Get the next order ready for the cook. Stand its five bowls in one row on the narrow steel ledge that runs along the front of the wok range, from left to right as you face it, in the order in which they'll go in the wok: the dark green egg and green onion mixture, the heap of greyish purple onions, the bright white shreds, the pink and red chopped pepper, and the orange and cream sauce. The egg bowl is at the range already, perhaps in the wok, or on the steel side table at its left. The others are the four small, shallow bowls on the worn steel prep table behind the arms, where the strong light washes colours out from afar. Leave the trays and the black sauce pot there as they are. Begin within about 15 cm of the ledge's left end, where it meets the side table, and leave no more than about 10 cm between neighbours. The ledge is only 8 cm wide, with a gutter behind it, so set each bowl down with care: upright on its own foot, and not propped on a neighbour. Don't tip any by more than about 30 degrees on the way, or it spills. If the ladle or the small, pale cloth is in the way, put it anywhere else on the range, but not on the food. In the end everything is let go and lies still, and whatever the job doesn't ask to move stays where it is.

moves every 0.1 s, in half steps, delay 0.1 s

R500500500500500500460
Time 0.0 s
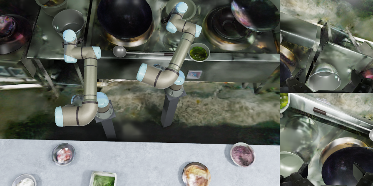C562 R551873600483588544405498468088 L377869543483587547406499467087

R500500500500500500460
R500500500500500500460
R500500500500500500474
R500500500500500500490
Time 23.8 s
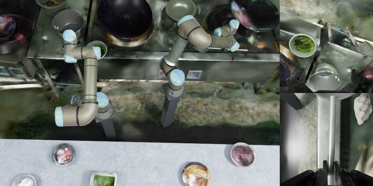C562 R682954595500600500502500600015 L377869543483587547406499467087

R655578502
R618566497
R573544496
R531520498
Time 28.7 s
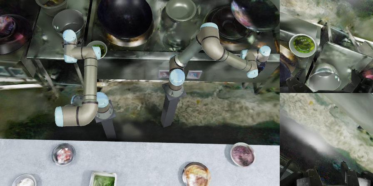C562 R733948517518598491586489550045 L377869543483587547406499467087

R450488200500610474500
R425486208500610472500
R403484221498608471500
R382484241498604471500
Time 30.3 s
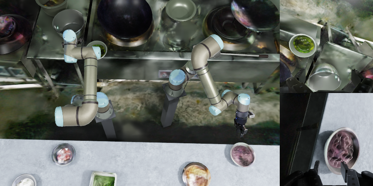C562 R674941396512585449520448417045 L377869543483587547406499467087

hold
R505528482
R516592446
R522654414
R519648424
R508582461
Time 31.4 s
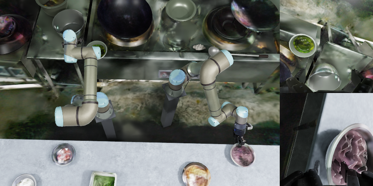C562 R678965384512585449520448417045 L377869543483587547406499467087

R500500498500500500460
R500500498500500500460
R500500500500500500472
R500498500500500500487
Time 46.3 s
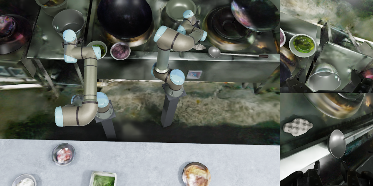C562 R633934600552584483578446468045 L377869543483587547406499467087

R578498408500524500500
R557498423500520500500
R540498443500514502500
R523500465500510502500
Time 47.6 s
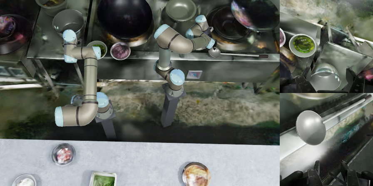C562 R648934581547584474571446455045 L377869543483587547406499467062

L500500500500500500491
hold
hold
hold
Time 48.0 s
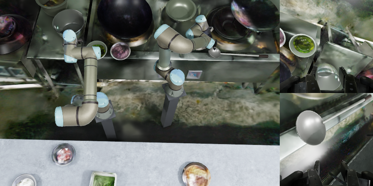C562 R648934581547584474571446455045 L376869543483587547406499467044

L494500501
L478504501498494502500
L451508501495486503500
L423512499493478507500
L396518493491474507500
L371524484489468508500
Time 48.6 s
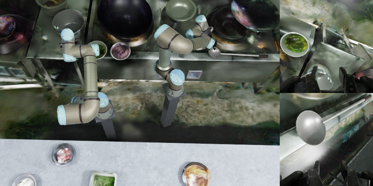C562 R648934581547584474571446455045 L367871543476588542409495459044

L347532470486462510500
L325538451484458510500
L308546428482454510500
L296554400479452507500
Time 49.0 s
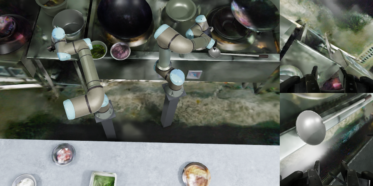C562 R649934581547584474571446455045 L343876538464589529420487442044

L291562369477448507500
L289570334475446505500
L298578301473444502500
L313586267472444498500
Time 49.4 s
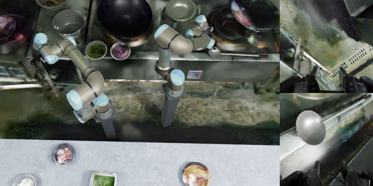C562 R649934581547584474571446455045 L301889512455589500446473420044

L387558342482464497500
L402562324484464498500
L409572287482460495500
L421566307484464496500
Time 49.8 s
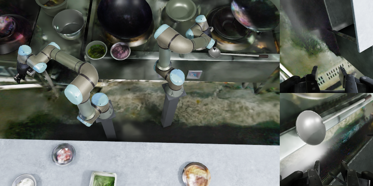C562 R649934581547584474571446455045 L278901478460588477468463413044

L444566300485466494500
L458576270483464492500
L465570291485466492500
L489568298487468490500
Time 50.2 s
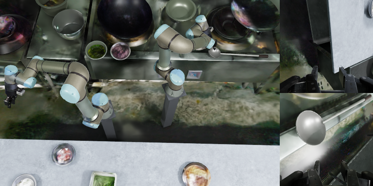C562 R649934581547584474571446455045 L267915436472587459487454412044

L508576279488466488500
L511568299487470490500
L527566314489472490500
L546570307490470488500
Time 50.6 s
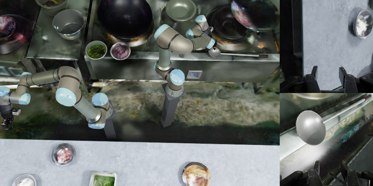C562 R649934581547584474571446455045 L267927401486584448501448415044

L573594248488462484500
L582584283490468486500
L581572318492472489500
L573558355495476489500
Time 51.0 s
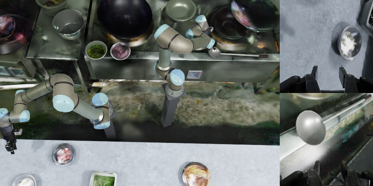C562 R649934581547584474571446455045 L280942362504581442513442420044

L557544395497482492500
L537526439499490496500
L518512474
L505502493
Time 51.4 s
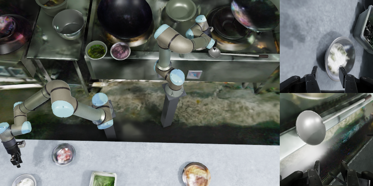C562 R649934581547584474571446455045 L289949345514580441519440423044

hold
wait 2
L501528480
L507590438
L518646404
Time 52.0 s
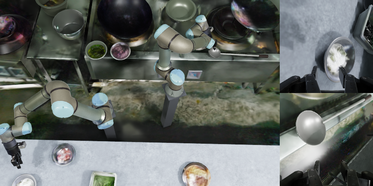C562 R649934581547584474571446455045 L290952342514580441519439423044

L523638410
L515574454
L504520486
hold
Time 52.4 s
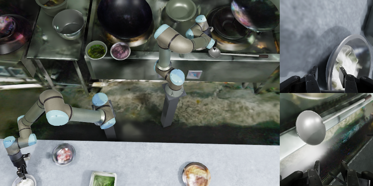C562 R649934581547584474571446455045 L293972329514579441519439423044

hold
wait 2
L500500500500500500460
L500500500500500498460
L500500500500500498460
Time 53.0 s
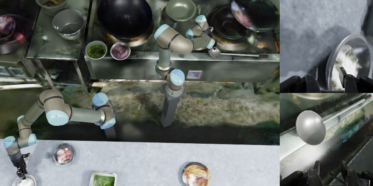C562 R649934581547584474571446455045 L293971329514580441519439423036

L500500500500500500472
L500500502500500500489
L500500502500500500489
L500500500500500500489
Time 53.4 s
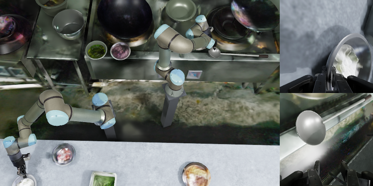C562 R649934581547584474571446455045 L293971329514579441519439423011

L500498500
L500478500
L500458500
L498412500
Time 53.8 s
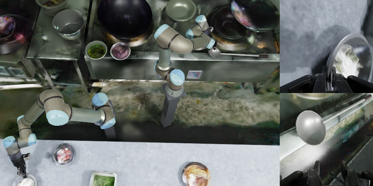C562 R649934581547584474571446455045 L293970329514580441519439423011

L496382499
L498358500
L498360500
L498408498
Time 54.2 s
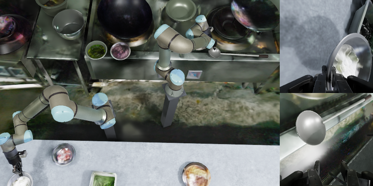C562 R649934581547584474571446455045 L293950330514580441518439423011

L496458497
L498496498
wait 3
L495496505
L483494522500504500490
L463490549500510500490
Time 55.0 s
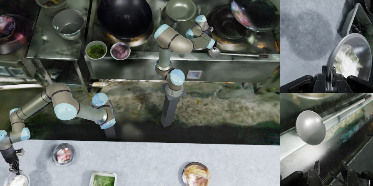C562 R649934581547584474571446455045 L292942330514580441519439423011

L442484581500516500490
L429480611498522500490
L420478638498526500490
L412474665498530500490
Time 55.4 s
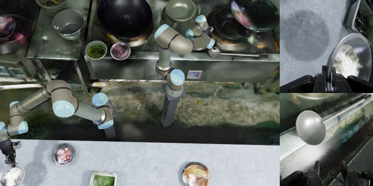C562 R649934581547584474571446455045 L282940345508579440510439421011

L408470691500532500490
L412466718500536500490
L421464739500540500490
L434464761498544500490
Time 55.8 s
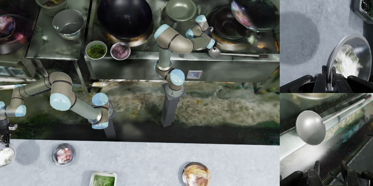C562 R649934581547584474571446455045 L266934380495579439493439421011

L452464778498548500490
L474462793498550500490
L497460801498552500490
L523460806498552500490
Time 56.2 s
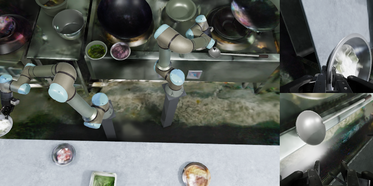C562 R649934581547584474571446455045 L257928431477579442470438427011

L549462806498554500490
L578464802500556500490
L606464792500558502490
L632466780500558502490
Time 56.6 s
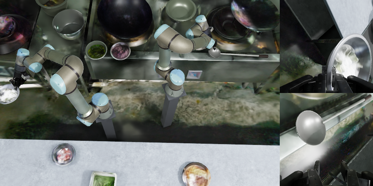C562 R649934581547584474571446455045 L267922487459578453447438443011

L652468762498558502490
L672470741498556502490
L687470719498556502490
L698472694500556502490
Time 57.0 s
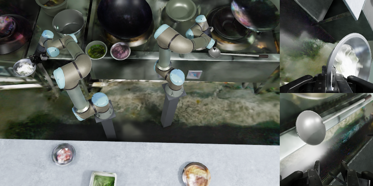C562 R649934581547584474571446455045 L295916534444577470431437466011

L706474669500556502490
L710478643500554502490
L709480619500550502490
L702482596500548502490
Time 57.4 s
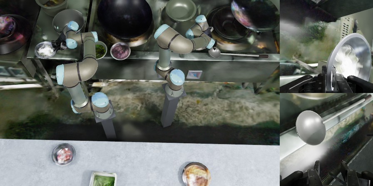C562 R649934581547584474571446455045 L332912565436577491424436492011

L695484575500546502490
L684486557500544502490
L672488543500540500490
L656490528500536500490
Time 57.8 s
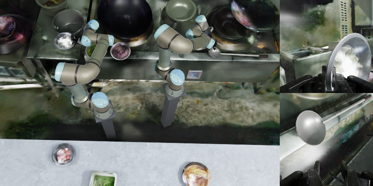C562 R649934581547584474571446455045 L367909578436576510425435514011

L639492518500534500490
L620494507500530502490
L598494504500524502490
L579494499500518502490
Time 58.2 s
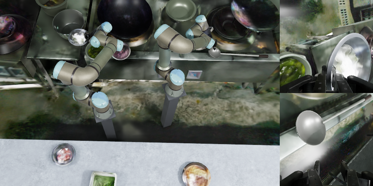C562 R649934581547584474571446455045 L392907582439576523430435529011

L557496498500514500490
L533498497500508500490
L512500500
hold
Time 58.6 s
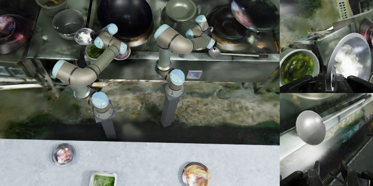C562 R649934581547584474571446455045 L401907582440576527433435535011

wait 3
L508504501500502500490
L523512507500508500490
L548528517498518498490
L573544527498528498490
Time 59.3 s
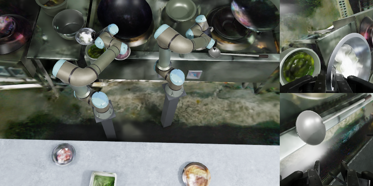C562 R649934581547584474571446455045 L404908583441576529434435536011

L597556530496536497490
L617564529496542497490
L634572523496548497490
L647578517498552498490
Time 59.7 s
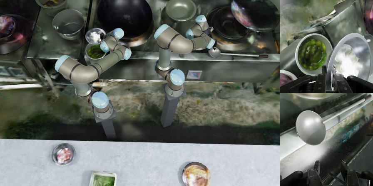C562 R649934581547584474571446455045 L422918588451577540442437552011

L657580506498558498490
L660578495498560498490
L660576481500564500490
L656570468502562500490
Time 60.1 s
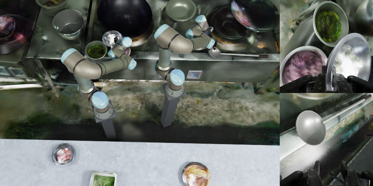C562 R649934581547584474571446455045 L450932589469578554464438569011

L650566457502562500490
L639558449502560500490
L626552441504560503490
L610542439506554503490
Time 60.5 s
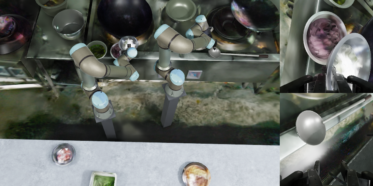C562 R649934581547584474571446455045 L474942583489578562489437577011

L594534439506548501490
L577526444506542501490
L560520450506536501490
L544514462504526501490
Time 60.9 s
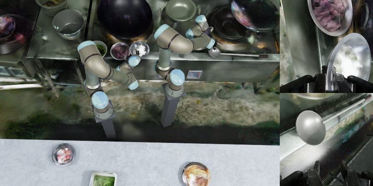C562 R649934581547584474571446455045 L494949571511575565516434573011

L526508475502516500490
L512504490502506500490
L503502496
hold
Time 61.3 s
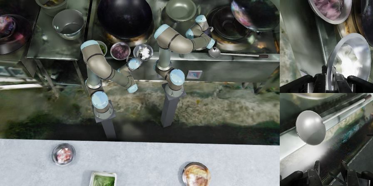C562 R649934581547584474571446455045 L498950567517574565523433570011

hold
hold
L501508508
L506528527
L510558554
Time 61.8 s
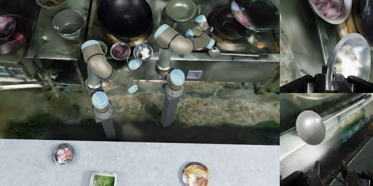C562 R649934581547584474571446455045 L498951567517573566523432570011

L510584574
L501600581
L492594570
L491568547
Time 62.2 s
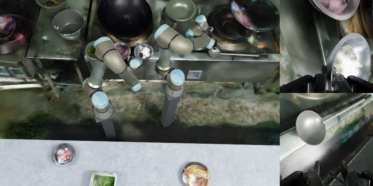C562 R649934581547584474571446455045 L499966580517573566523432570011

L495532521
L499508506
hold
hold
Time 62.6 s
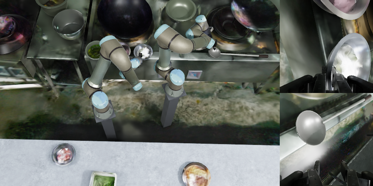C562 R649934581547584474571446455045 L499972584517574566523432570011

hold
L500502502
L500504502
L500506502
L500504500
L500504500
L500506500
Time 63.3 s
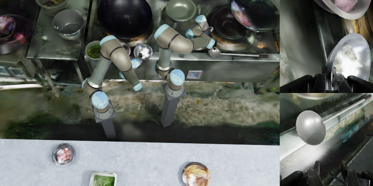C562 R649934581547584474571446455045 L499973584517574566523432570011

L500508500
L500506500
L500506500
L500500500
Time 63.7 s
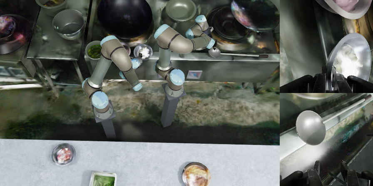C562 R649934581547584474571446455045 L499973584517573566523432570011

hold
hold
hold
L500500500500500500534
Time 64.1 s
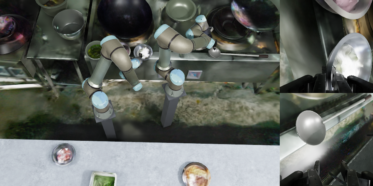C562 R649934581547584474571446455045 L499973584517574566523432570011

L500500500500500500534
L500500500500500500534
L500500500500500500523
L492464469500500500510
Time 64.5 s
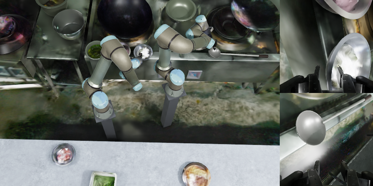C562 R649934581547584474571446455045 L499973584517574566523432570035

L485428437
L477400410
L476402412
L486440443
